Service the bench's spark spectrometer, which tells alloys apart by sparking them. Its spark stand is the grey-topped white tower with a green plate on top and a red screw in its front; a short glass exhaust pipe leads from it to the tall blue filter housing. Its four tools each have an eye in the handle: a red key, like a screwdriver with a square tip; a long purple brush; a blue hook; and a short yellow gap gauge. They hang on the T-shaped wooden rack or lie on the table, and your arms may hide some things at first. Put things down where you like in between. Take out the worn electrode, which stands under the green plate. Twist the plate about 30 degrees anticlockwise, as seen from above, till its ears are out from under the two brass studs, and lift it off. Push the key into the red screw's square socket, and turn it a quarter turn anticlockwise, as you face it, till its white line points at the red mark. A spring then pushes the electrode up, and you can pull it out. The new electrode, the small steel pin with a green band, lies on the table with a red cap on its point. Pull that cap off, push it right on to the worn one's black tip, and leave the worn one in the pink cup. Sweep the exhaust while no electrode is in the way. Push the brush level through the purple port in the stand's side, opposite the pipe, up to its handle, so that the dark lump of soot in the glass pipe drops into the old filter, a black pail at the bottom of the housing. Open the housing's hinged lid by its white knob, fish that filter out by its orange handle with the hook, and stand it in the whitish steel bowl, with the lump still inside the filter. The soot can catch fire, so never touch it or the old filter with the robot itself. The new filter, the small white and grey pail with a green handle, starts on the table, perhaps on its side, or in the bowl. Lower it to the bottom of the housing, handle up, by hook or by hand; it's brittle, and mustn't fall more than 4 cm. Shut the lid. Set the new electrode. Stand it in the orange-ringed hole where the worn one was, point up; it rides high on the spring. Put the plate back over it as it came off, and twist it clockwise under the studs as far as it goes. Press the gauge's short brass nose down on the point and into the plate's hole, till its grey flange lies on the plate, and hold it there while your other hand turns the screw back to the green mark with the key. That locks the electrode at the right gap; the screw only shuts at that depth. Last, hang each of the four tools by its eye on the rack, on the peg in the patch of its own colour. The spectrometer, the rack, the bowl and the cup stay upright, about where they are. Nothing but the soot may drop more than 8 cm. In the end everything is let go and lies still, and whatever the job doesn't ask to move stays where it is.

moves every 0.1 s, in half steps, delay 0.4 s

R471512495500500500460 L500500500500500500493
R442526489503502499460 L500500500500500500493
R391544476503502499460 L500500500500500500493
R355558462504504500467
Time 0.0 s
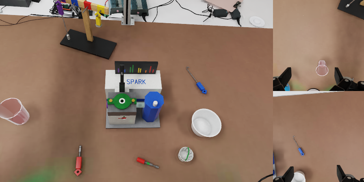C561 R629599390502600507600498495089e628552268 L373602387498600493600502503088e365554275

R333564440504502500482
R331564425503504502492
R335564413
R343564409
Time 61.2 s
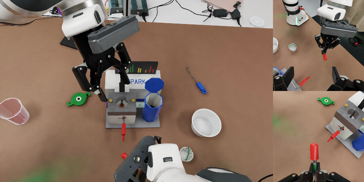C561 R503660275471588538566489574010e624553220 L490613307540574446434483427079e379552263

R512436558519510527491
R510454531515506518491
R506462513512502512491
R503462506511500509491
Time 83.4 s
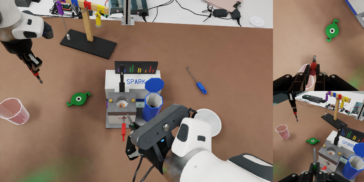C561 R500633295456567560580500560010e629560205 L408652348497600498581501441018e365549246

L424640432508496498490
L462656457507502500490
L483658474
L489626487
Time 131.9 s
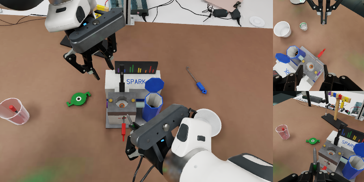C561 R500633294456567560580500560010e629560205 L482616322535588469426506433046e379551258

L537550452484490500500
L527542462488492500500
L524538467493492500500
L516534468493496505500
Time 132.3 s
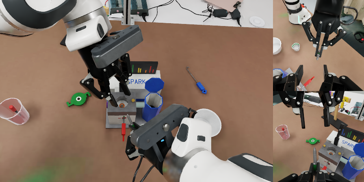C561 R500633294456567560580500560010e629560205 L495619303542576451433489427046e379551260

L507530467494500510500
L504524472494500510500
L504520481495498509500
L503514488496498507500
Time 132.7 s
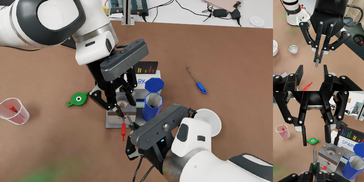C561 R500633294456567560580500560010e629560205 L497624300542575449433488427046e379552262

L503512490496496507500
L503510490497496505500
L503510490497496505500
L503510490497496505500
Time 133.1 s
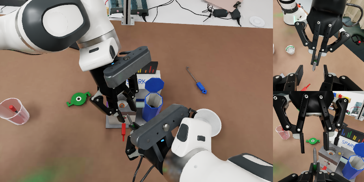C561 R500633294456567560580500560010e629560205 L498626298540576448432486428046e380552263

L503510490497496505500
L503510490497496505500
L503510490497496505500
L503510490497496505500
L501508494
L501506498
L499506502
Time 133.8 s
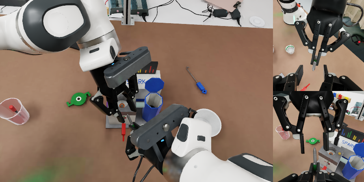C561 R500633294456567560580500560010e629560205 L498626298539576448433485428046e380552263

L498506503
L498506503
L498504503
L498504503
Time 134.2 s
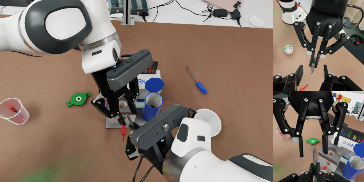C561 R500633294456567560580500560010e629560205 L498626296539576447433483427046e380552263

L499504502
L499504502
L499504502
L499504502
L499504502
L499504502
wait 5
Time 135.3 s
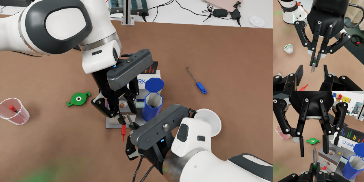C561 R500633294456567560580500560010e629560205 L498627297539576447434483427046e380552264

hold
L500500500500500500460
L500500500500500500460
L500500500500500500460
L500500500500500500473
L500500500500500500489
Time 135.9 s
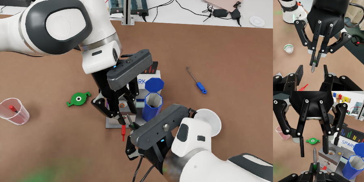C561 R500633294456567560580500560010e629560205 L498627297539576447434483427045e380552264

L498500499500502500493
L498500499500502500493
L498500499500502500493
hold
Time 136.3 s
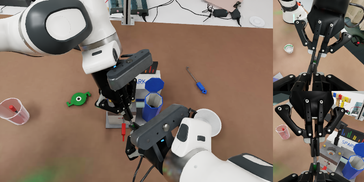C561 R500633294456567560580500560010e629560205 L498627297539576447434483427007e380552264

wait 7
R500500500500502500537
R500500500500502500537
R500500500500502500537
R500500500500500500524 L503496499
R500500500500500500512 L504494500
L504494500
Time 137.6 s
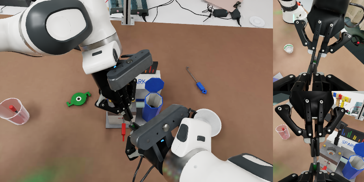C561 R500633294456567560580500560016e629560205 L498627297538576447434483427007e380552264

L504494500
L504494500
L504494500
L504494500
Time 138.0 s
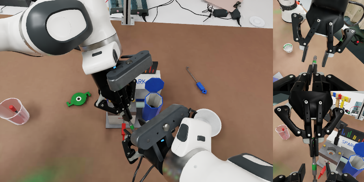C561 R500633294456567560581500559047e629560205 L498627297538576447433483427007e380552264

L504494500
L503494499
L503496499
hold
R516482477
R532466454497500501500
R539442469496500500500 L493520519
R541420494496500500500 L483542541
R526428571 L479558564502482517493
R508448634498500496500 L477570579503464534493
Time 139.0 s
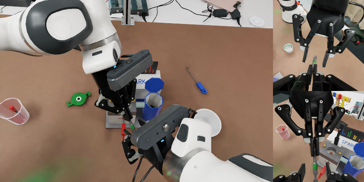C561 R500633293456568559580501560047e631559205 L498627297538576447433483427007e380553265

R511476675497500494500 L483566580504444549493
R511498692492500493500 L492556577506434557493
R521516690490498494500 L499542573511428557493
R532528680488496493500 L502534575513424556493
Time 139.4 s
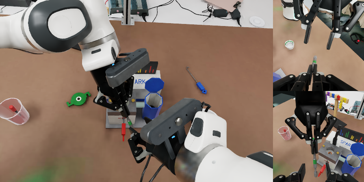C561 R505624298456568559581503558047e635558209 L494633304536579450439479424007e380554269

R547538666490496494500 L502532575518422552493
R560542655490498497500 L501532577519420551493
R573550637490498497500 L504538576523418544493
R581558623490498497500 L505542575525416540493
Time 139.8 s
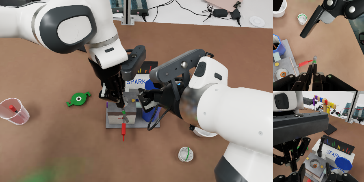C561 R512624327460571558584502555047e629553221 L492642315524590464475469408007e381556275

R591572606490496497500 L507546567528418532493
R598582594489496498500 L507548560530422529493
R605596582491498499500 L506540545526436520493
R611606572491500499500 L504530533522450513493
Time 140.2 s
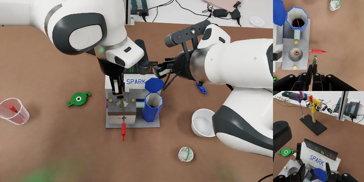C561 R526632351464575555585503552047e627549236 L491649326510598481521480404007e385559279

R614614555492500498500 L503512523515468506493
R616620544493500496500 L502498517511482502493
R599610532 L501488514507490500493
R584600523497500498500 L502486513508492498493
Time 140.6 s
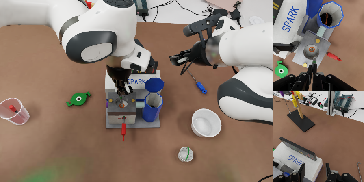C561 R544644367466579552586504550047e627549247 L491658333500600495554496416007e389561282

R566590513497498498500 L501486510508494498493
R554582506497498498500 L501486510507494500493
R545570503498498496500 L499488509507494500493
R535558507498498496500 L499488509507494500493
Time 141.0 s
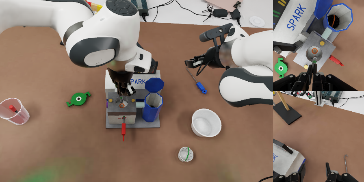C561 R561660373468581549588505548047e627549256 L491659333499600497558498419007e390562282

R535552511 L500488507505496499493
R537554512 L500488507505496499493
R540556511499498497500 L500488507505496499493
R541558512500500496500 L500488507505496499493
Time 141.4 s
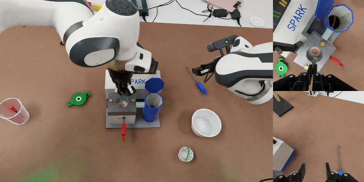C561 R573673373469583547588507547047e623551262 L491659334499600497559498419007e390562282

R545562510500500496500 L500488507505496499493
R548564509501500494500 L500488507505496499493
R548562509501502494500 L499488506505496499493
R546556508501502494500 L497488505504496500493
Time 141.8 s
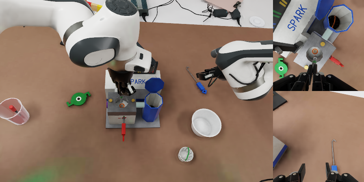C561 R581682373471584546589506546047e616552265 L491659334499600497559498419007e390562282

R541550510504502493500 L495490504
R536544509506502494500 L495490501
R522528510505500496500 L495492501
R509516512 L493492500
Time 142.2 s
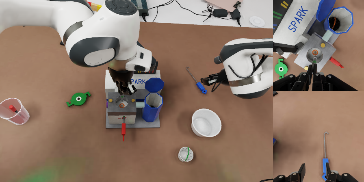C561 R588690372474585546590504544047e611554268 L492659334500600498560498420007e390562282

R499504513 L493492500
R493500512506498501500 L493492500
R492498509505498503500 L493492500
R492498509505496503500 L493492500
